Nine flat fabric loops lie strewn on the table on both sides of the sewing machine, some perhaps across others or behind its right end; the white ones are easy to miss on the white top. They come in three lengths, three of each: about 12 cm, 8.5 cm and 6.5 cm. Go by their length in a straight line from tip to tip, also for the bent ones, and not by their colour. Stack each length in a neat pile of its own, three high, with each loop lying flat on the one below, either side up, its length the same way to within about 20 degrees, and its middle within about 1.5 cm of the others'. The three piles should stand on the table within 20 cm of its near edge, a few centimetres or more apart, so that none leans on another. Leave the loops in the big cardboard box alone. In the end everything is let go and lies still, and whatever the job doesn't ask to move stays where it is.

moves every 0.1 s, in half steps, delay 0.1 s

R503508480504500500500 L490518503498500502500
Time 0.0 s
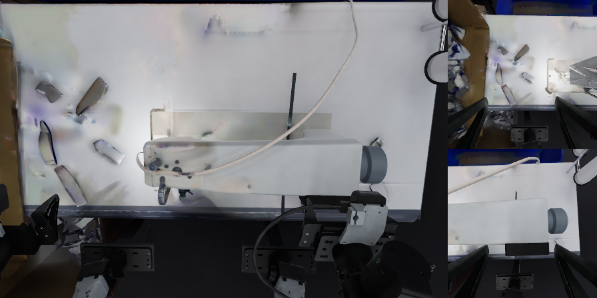C601 R548637199502589546600499497098 L408638199503590544600496502098

R507514458508500503500 L479536509
R510522437514498501500 L469558512494498502500
R509514428524496500500 L459564517
R504522434528492500460 L458562521500502504460
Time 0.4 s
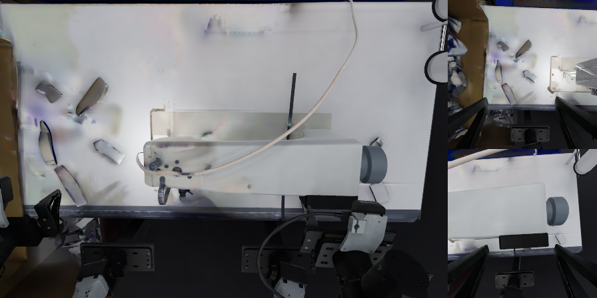C601 R550642191503588547600500493098 L405645200503592540600495504098

R504532446526488500460 L458562525500504504460
R503546462524486500478 L460562527500504502478
R502554474524482500500 L458566529
R501560486524482500500 L460570529498504500500
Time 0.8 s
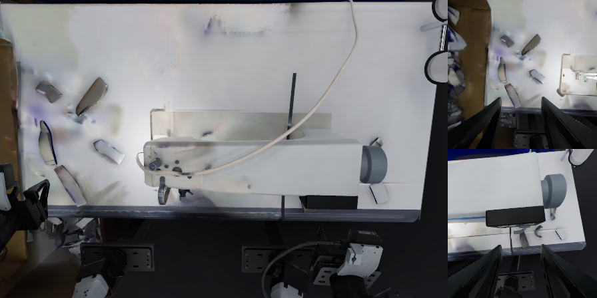C601 R553650179504584554600501491058 L398656201501593536600497506058

R501560492526480498500 L462568530
R500560498524480498500 L462568530500506500500
R500558502524480496500 L462570528498506500500
R502558506522480495500 L460570527
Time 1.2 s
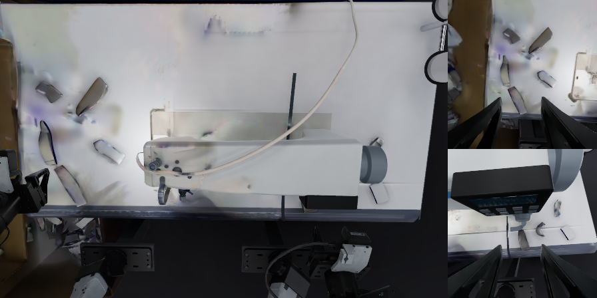C601 R554664174502581559600503493058 L392668204500594533600497507058

R502560506522480495500 L462570526498506498500
R501562508520482495500 L462572524498504498500
R501562510518482493500 L462572524
R501562514516480493500 L464574524498504498500
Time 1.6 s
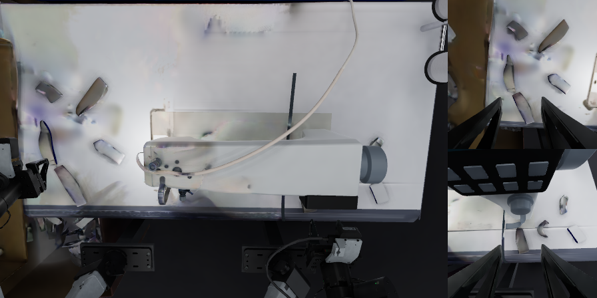C601 R555678173499578562600503497058 L385679207500596530600497508058

R503562514514482493500 L462574522
R503564514512484495500 L462574524498504498500
R503564512508484497500 L465572520
R503542512508488497500 L477552515498504498500
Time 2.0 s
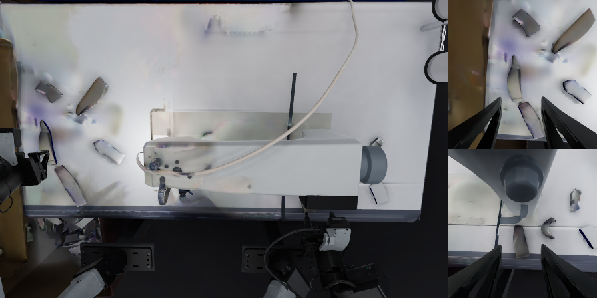C601 R555691172496578563600502503058 L379691210501596527600497509058

R503534512508488495500 L483546511
R499530512510488495500 L485542509
R495534508508488499500 L486546505498504498500
R494526506506490500500 L488542501
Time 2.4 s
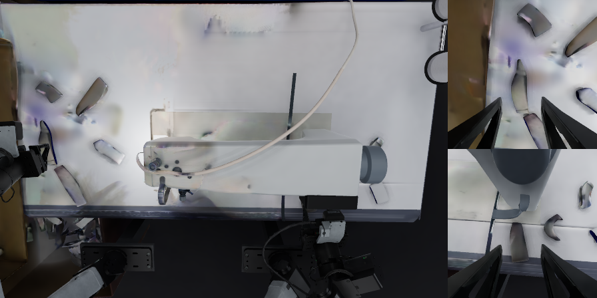C601 R556699173495578562600501507058 L376698212500596527600498509058

R497518508508492499500 L494538500
R495514510508492499500 L496532498
R493516508508494501500 L498532494
R493514508508494503500 L498530494
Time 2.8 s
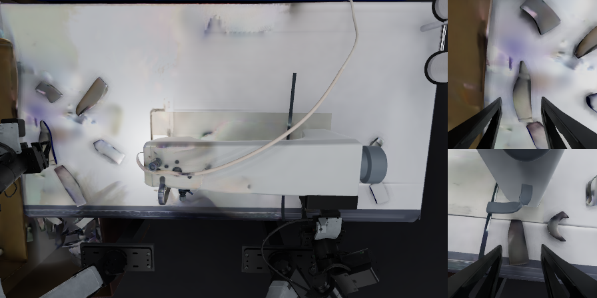C601 R556703173495578562600500509058 L375702213500596526600498508058

R492512505508494503500 L500530494
R492512505508494503500 L500530494
R492510505506496502500 L501528492
R491506507506496502500 L501524492
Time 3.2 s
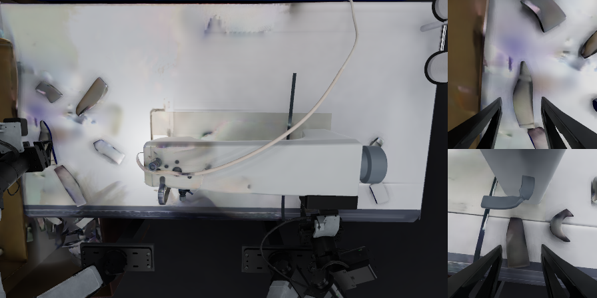C601 R556706173494578562599499510058 L375705213500596527600498508058

R491500507506496504500 L503518492
R492498505506496504500 L503514492
R490498503506498506500 L505514492496502496500
R490496505506496504500 L505514490496502496500
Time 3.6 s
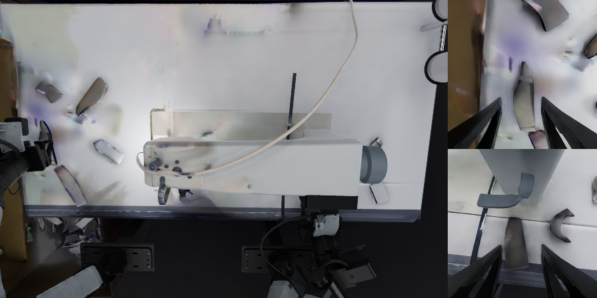C601 R556707173495578562599499510058 L374706213500596527600498508058

R490496505506496504500 L505514490496502496500
R490496503506496504500 L505512490496502496500
R492498501 L502508494
R494500502 L504504496
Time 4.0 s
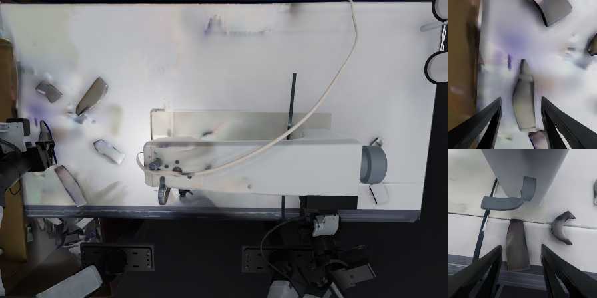C601 R556706173493577564599499511058 L374707212500597526600497508058

R496500500 L504500498
L504500498
hold
hold
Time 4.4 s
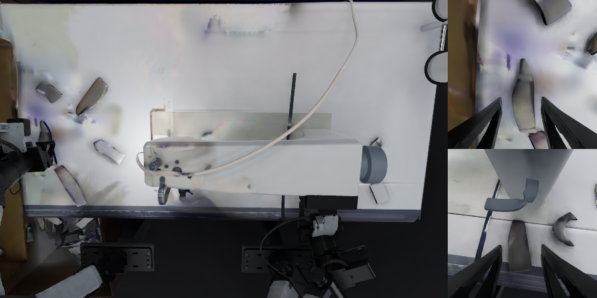C601 R555706174492576565599500512058 L374707212501597526600497507058

hold
L502508496498498500500
L504514494498496500500
L505520492498494498500
L502520496500492500500
L498514504502492502500
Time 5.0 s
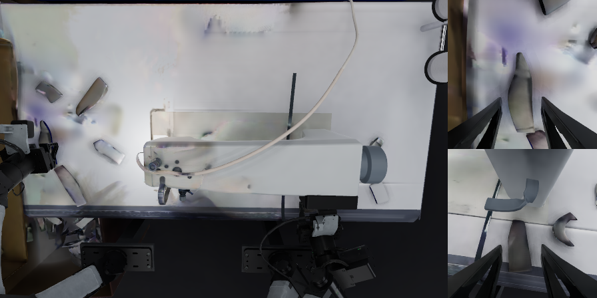C601 R555706174492576565599500512058 L376710210503597524600495507058

L495514508504492502500
L493514512504494502500
L495512510504494502500
L495508510504494502495
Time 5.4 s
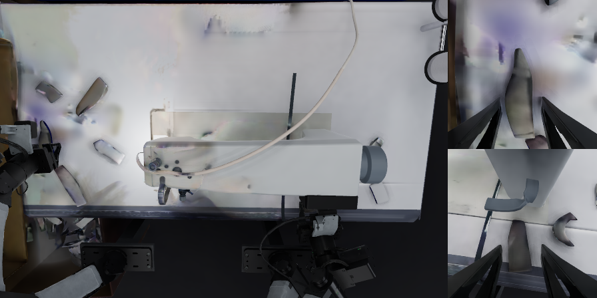C601 R555706174492576565599500512058 L376712210503597524600495508057

L495508508502494502495
L498508504502494502494
L500508504500496500494
L500506502500496500494
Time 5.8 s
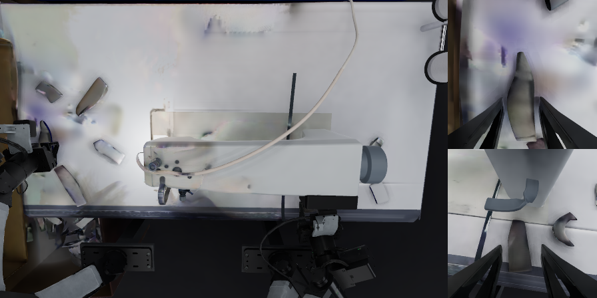C601 R555706174492576565599500512058 L375712211502597525600496509050

L502506500500496500494
L502506500498498500494
L502506498498498498494
L504506496498500498494
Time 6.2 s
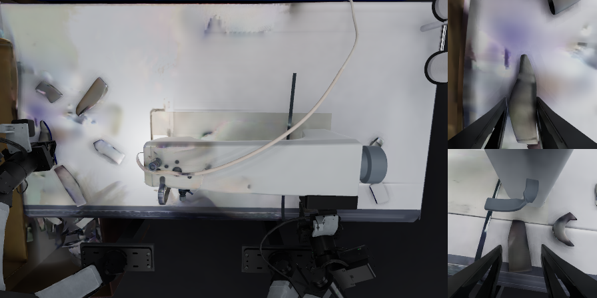C601 R555706174492576565599500512058 L375712212500597526599497511041

L504506496498500498494
L506506494496500498494
L506506494496500498494
L507506492496500498494
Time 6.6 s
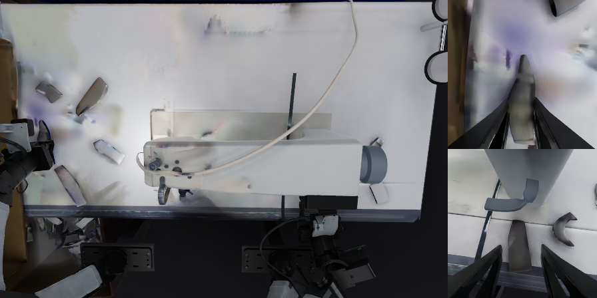C601 R555706174492576565599500512058 L374712212500596527599497511033

L505506492496502498494
L507506492496502498494
L507506492496502498495
L507506492496502498495
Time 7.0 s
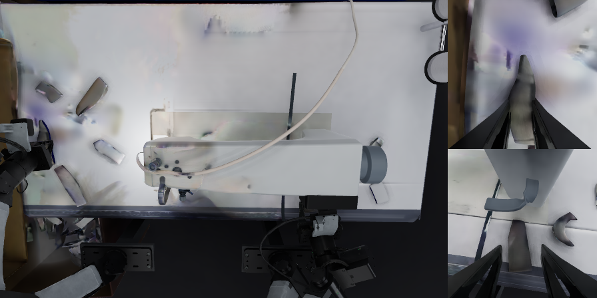C601 R555706174492576565599500512058 L374712212500596527599497512030

L505506492496502498507
L504506494
L504506494
L504506494
L504506494
L504506494
L504506494
L504506494
L504484494
L504464494
L507442486496498498500
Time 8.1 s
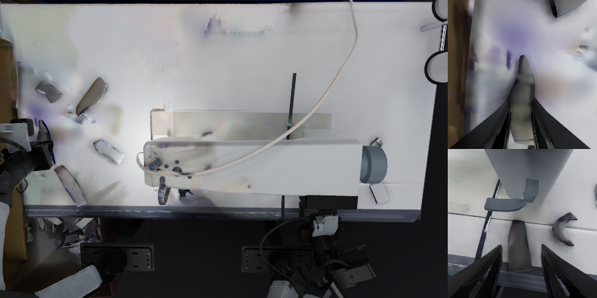C601 R555706174492576565599500512058 L374712212500596527599497512030

L509420481
L516414467502488500500
L519406457506480504500
L522412447509474509500
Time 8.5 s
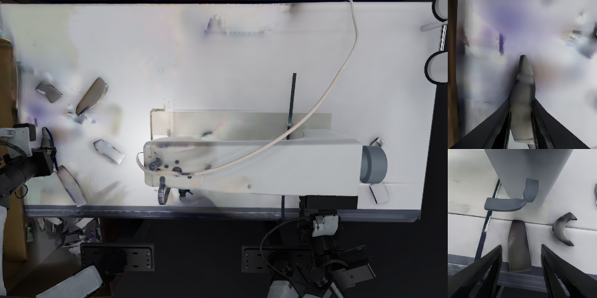C601 R555706174492576565599500512058 L377708207503598521599494514030

L526432434507472509500
L527448430505470508500
L525454429505470508500
L520456433505468510500
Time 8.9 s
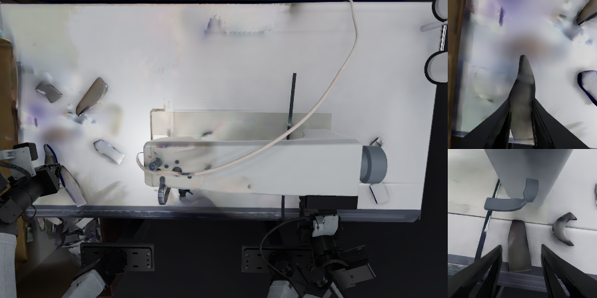C601 R555706174492576565599500512058 L384703196501597522596492527030

L516458437505470512500
L507462456505476512500
L505472462505480510500
L502480468505482510500
